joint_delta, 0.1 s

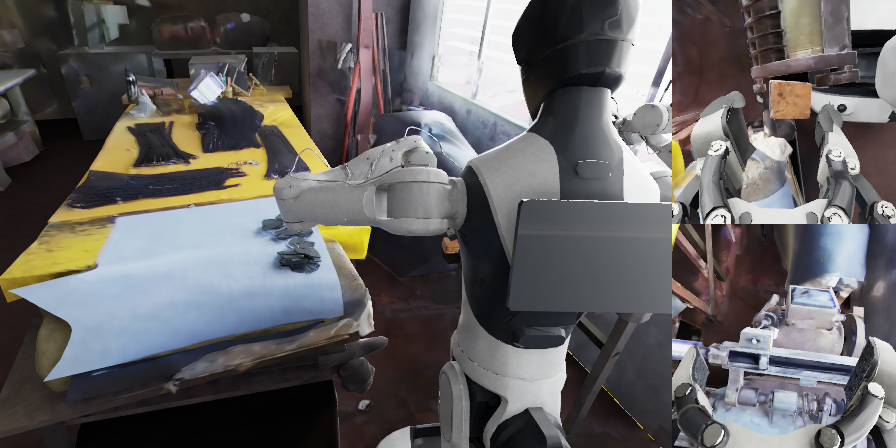R joints -67 -14 104 -121 -7 14 70, 458 -350 366, 78 22 -59, 27 -96 0, 120. L joints 22 -35 -30 -133 7 -16 -74, 270 70 203, 2 -48 -88, -100 -5 0, 55. Camera -663 422 780, 86 -3 -51, -4 -100 1

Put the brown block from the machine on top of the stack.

L488499521492507511514499
